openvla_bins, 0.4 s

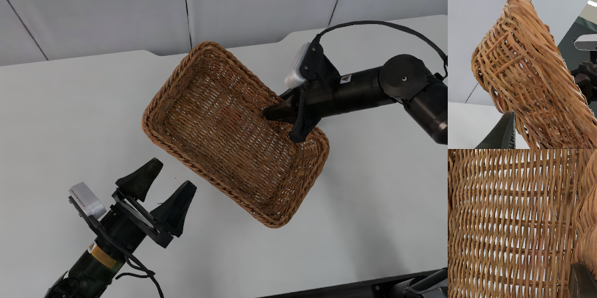R 85 -68 690, -76 13 64, 37 -73 58, 11. L -85 44 609, 61 -78 17, 58 29 -76, 99. Camera 917, 0 -40 -92

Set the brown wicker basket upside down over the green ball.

140 134 97 117 136 150 0 137 137 110 87 180 110 255
